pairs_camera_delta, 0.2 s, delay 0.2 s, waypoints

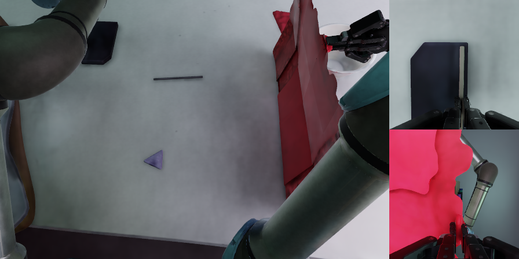R 287 -182 692, -98 8 16, -18 -46 -87, 9. L -362 -325 1105, 1 48 88, -100 -4 3, 6. Camera 867, 0 -48 -88

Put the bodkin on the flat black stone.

R: position x=+1 y=+1 z=+0 rotation rx=-0.3 ry=-0.1 rz=+0.2 grip=-9 | L: position x=+3 y=+5 z=+18 rotation rx=-0.1 ry=-0.1 rz=+0.0 grip=-6
